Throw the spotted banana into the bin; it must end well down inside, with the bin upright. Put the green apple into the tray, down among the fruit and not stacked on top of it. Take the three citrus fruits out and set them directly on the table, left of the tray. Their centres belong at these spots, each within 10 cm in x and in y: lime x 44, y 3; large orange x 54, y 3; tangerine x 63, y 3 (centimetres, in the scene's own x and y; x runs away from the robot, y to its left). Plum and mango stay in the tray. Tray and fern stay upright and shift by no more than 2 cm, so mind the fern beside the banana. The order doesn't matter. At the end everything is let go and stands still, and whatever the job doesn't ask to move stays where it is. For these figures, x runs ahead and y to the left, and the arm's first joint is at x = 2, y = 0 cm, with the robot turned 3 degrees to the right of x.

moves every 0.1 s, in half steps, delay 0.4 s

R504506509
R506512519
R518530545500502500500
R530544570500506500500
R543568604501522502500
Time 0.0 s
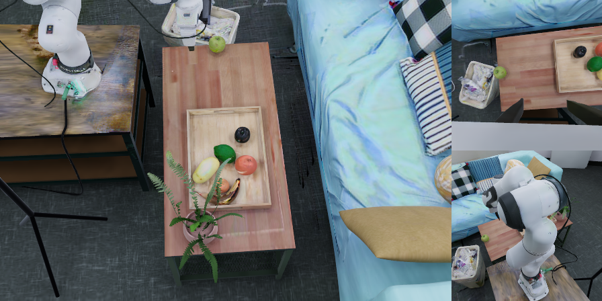C563 R476851536504600502497502400080e367734534

R555584626502538504500
R567598643502556504500
R574606649501566506500
R576618643501574506500
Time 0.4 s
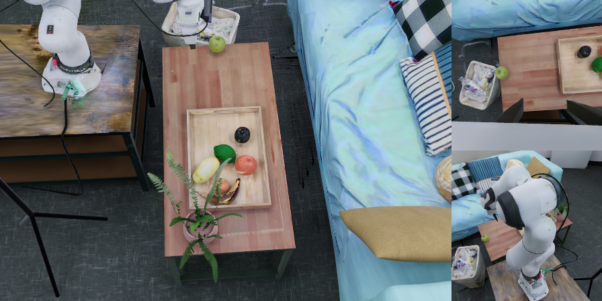C563 R477855542504600502496502400080e371734534

R576626639499578507500
R570634620499572507500
R564640603500564504500
R553626573499548503500
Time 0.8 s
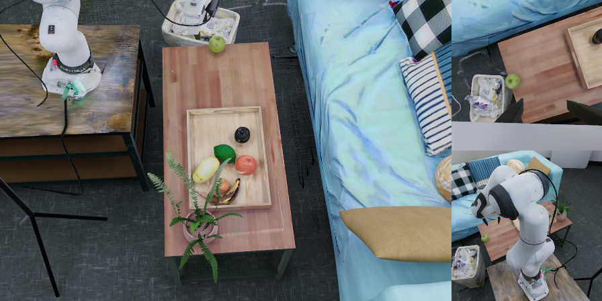C563 R484868563503600501470502405080e387737537

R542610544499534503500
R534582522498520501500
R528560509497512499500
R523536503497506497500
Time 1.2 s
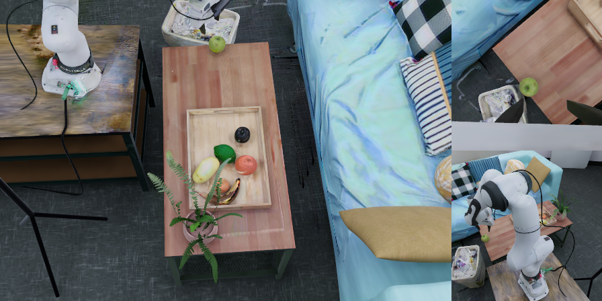C563 R490886581500600501440501420080e409745541

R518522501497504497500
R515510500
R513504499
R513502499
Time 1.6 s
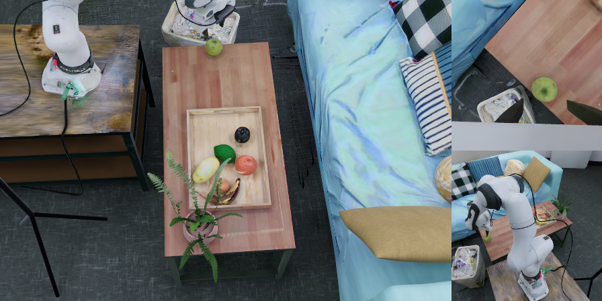C563 R493899585498600501432500427080e420754545

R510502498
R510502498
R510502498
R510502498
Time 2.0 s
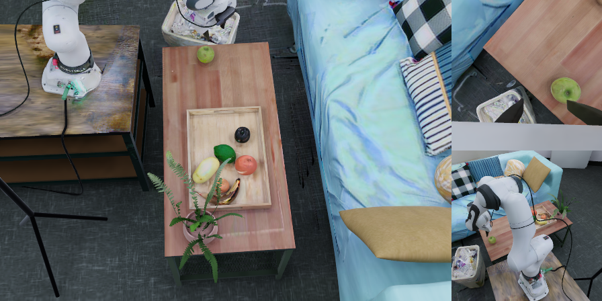C563 R494901586498600501431500427080e422755545

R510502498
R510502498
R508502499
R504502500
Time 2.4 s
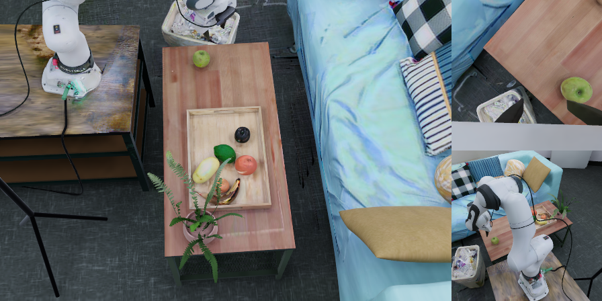C563 R494901586498600501431500427080e422755545

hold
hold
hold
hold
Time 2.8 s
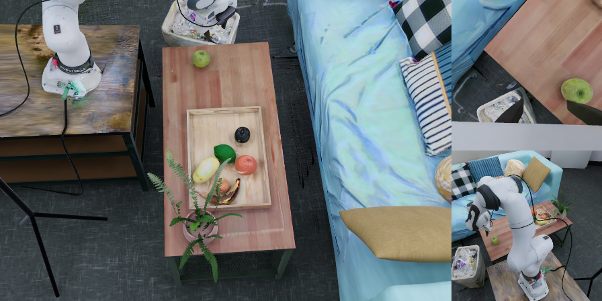C563 R495901585499600500431499428080e422755546

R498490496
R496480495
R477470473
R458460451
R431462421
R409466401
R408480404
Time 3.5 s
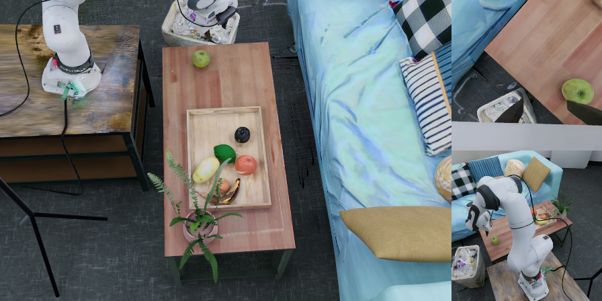C563 R496901585500600500431500428080e422755545

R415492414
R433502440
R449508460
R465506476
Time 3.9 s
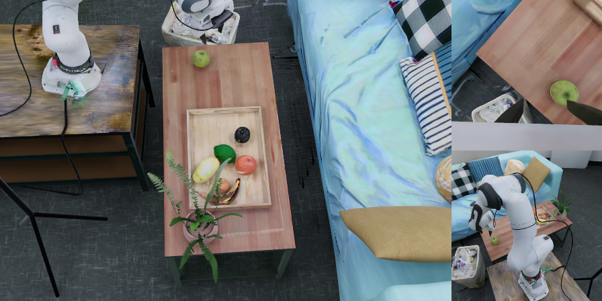C563 R489899575500600499430499429080e418751543

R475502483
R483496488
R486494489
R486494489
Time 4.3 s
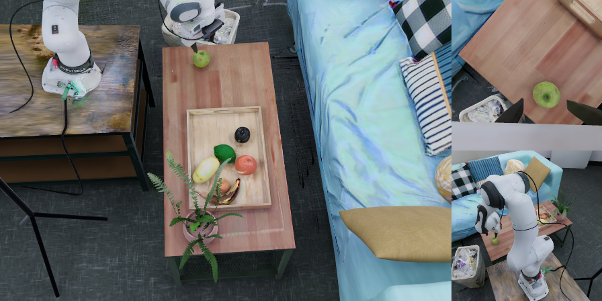C563 R482902569500600499429499429080e415749540

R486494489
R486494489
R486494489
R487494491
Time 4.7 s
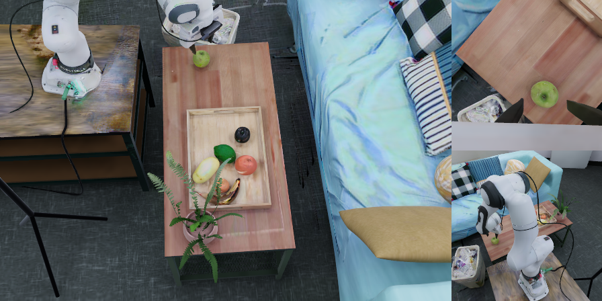C563 R481902568500600499429499429080e415749540

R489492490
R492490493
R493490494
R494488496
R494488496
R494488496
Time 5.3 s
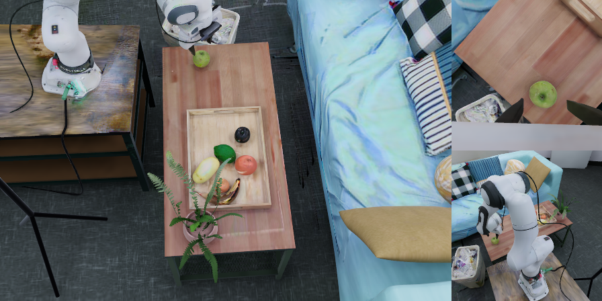C563 R481903568500600499430499428080e415749540

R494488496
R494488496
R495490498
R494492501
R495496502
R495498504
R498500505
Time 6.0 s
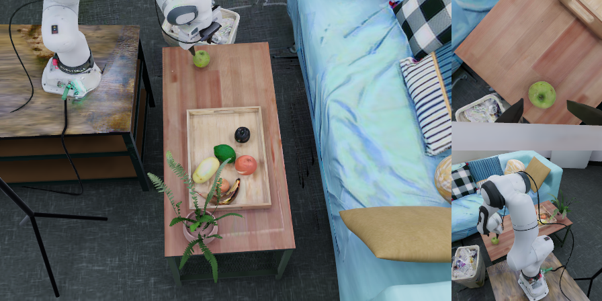C563 R480902567500600499431499428080e414748540

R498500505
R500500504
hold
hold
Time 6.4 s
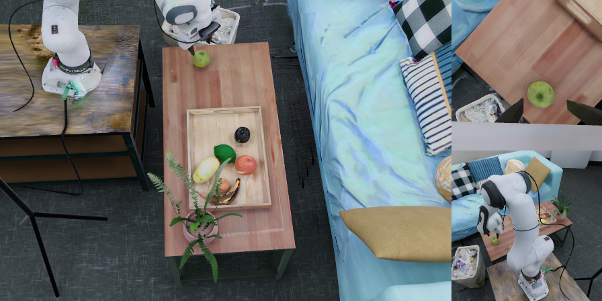C563 R480902567500600499431500428080e413748540

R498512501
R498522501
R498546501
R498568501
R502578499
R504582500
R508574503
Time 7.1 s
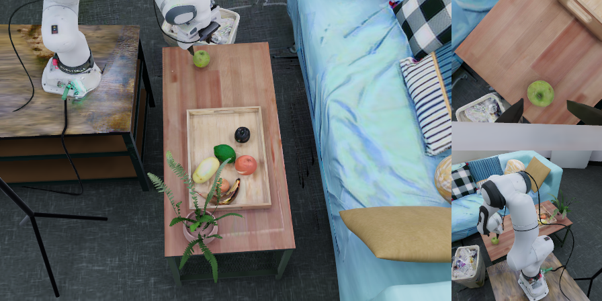C563 R479902567500600500431500428080e414748540

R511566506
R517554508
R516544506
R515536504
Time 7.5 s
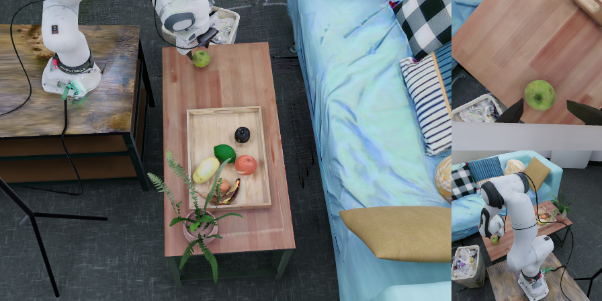C563 R477909566499600501430500428080e418751540

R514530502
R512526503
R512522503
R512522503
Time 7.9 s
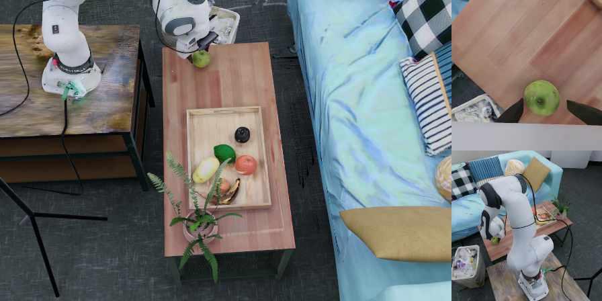C563 R478914566499600502431501428080e422755541

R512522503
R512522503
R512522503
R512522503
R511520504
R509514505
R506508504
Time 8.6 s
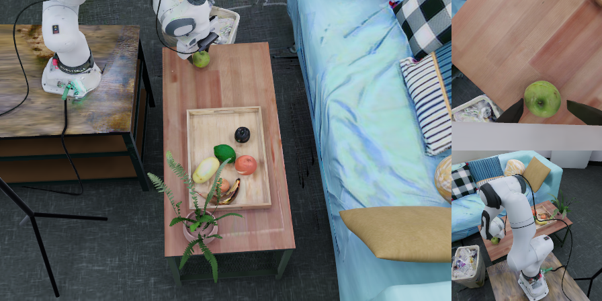C563 R478915566499600501431501428080e423756542

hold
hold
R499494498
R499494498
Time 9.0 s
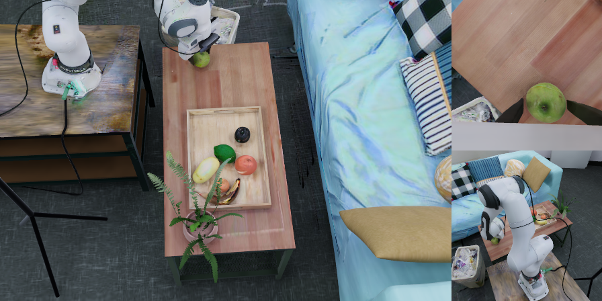C563 R479918567499600500431499428080e425758543

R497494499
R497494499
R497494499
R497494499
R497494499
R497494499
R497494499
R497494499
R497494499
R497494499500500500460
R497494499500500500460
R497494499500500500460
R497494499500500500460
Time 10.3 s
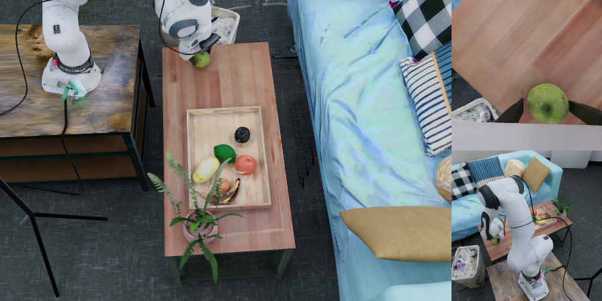C563 R480918567499600500431499428080e426758543

R497494499500500500460
R497496499
R497496499
R497486499
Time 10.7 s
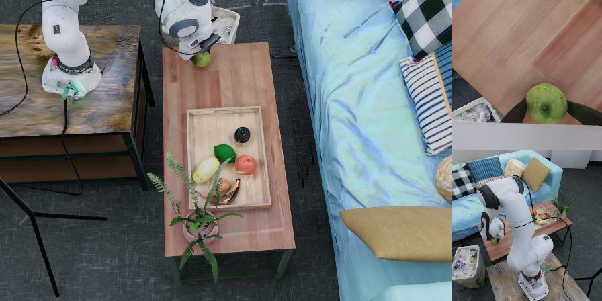C563 R480918567500600500431500428069e426758543

R497476499
R497448499
R495420498
R493384479
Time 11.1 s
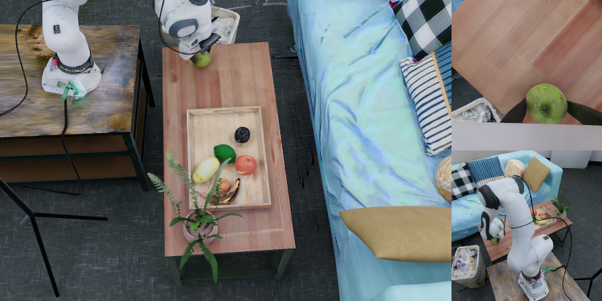C563 R480918567500600500431500428069e425758543

R493358459499502503490
R495360412495500502490
R497372374493500503490
R499410342491500504490
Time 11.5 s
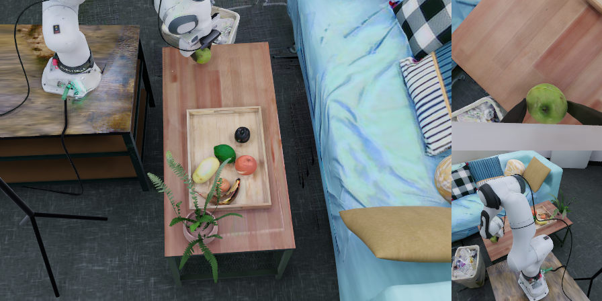C563 R481912567501600500431501428069e420754542

R502444326491500504490
R504474320490498502490
R509490318488498503490
R512498319488496503490
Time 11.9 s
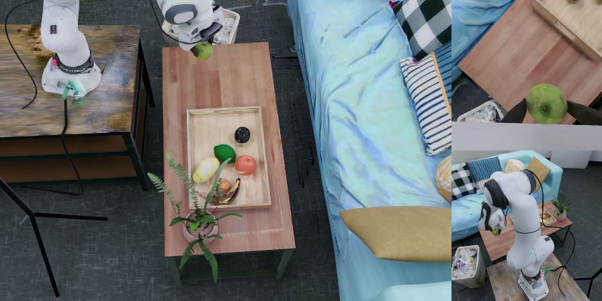C563 R483892555502600496429498430069e407744537

R517498321488496503490
R524496331490496502490
R531498341490496502490
R533502371495494502490
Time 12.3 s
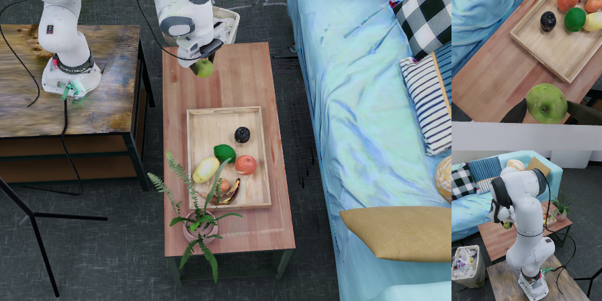C563 R484887527502599490427494432069e400741531

R531508394495494504490
R529514423497492503490
R525516440500492504490
R524516456500492504490
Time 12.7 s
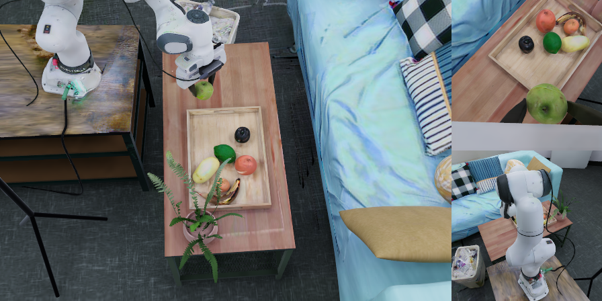C563 R485884500502599484426491434069e400741526

R522514466500494504490
R520514476502494504490
R519512483502494504490
R518512485502494504490
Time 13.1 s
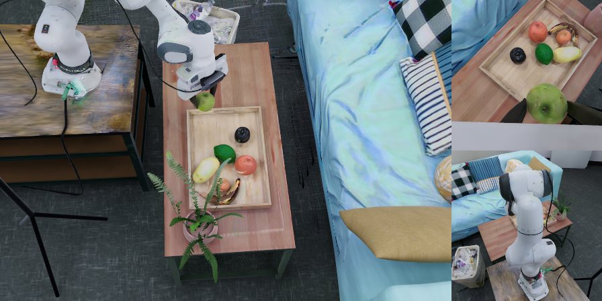C563 R486884491502598482426490433069e402742523

R516512486502494504490
R516512486502494504490
R516512486502494504490
R516512486502496504490
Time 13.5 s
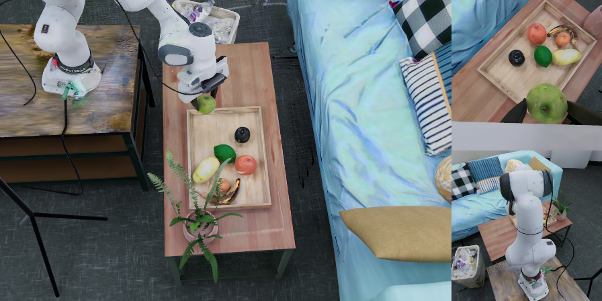C563 R486884489502598482426490433069e403742523

R516512486
R513512490
R510512493
R508510494
R508508494
R508508494
